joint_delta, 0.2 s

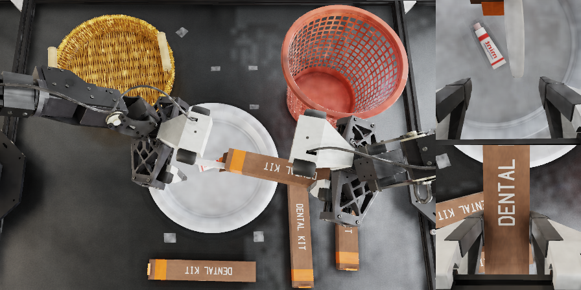R joints 9 -19 42 -12 50 30, -18 -158 152, 9 32 -94, 97 -24 1, 35. L joints 10 7 34 -24 27 44, 30 52 75, -12 -44 -89, -97 26 0, 59. Camera -155 2 803, 28 -1 -96, 0 -100 1

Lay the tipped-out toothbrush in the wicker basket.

R500500500500500500465 L499476461543559452501
